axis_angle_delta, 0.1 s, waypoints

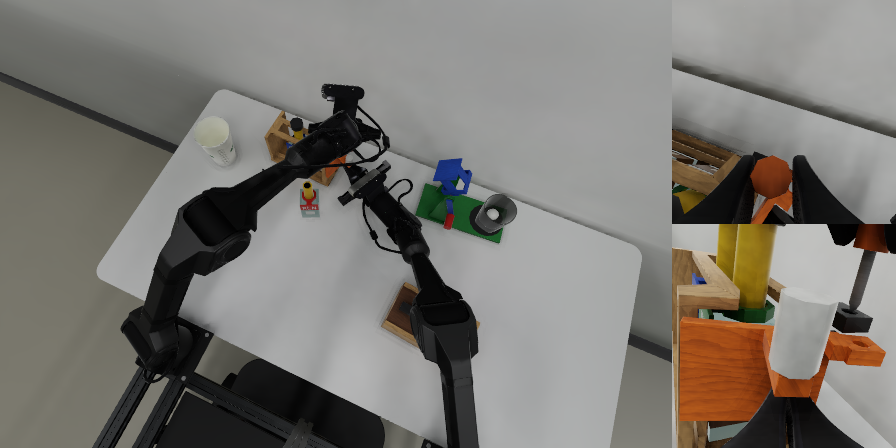R 524 145 71, 47 88 -6, 87 -45 18, 0. L 556 160 161, 56 18 -81, 31 -95 1, 17. Camera 109 -19 869, 31 14 -94, 42 -91 0

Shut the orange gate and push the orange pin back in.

right position: 0.3 0.6 -0.5; rotation: -0.34 0.37 0.87 2.8
left position: -0.2 0.0 -0.2; rotation: -0.30 0.94 -0.19 0.8; gripper: 0.0
